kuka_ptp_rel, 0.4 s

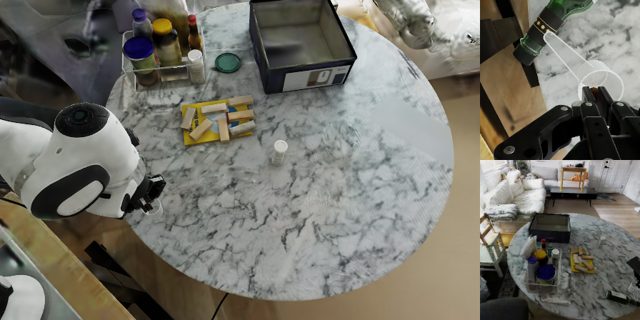R joints 16 -4 -28 -164 -11 160 103, 342 -69 67, -2 -2 -100, 96 -28 -1, 11. Camera 300 -388 774, 35 29 -89, 64 -77 1

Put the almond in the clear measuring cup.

PTP_REL {A1 -0.03, A2 -0.17, A3 -0.01, A4 -0.05, A5 -0.11, A6 -0.12, A7 0.05}
GRIP(0.0)
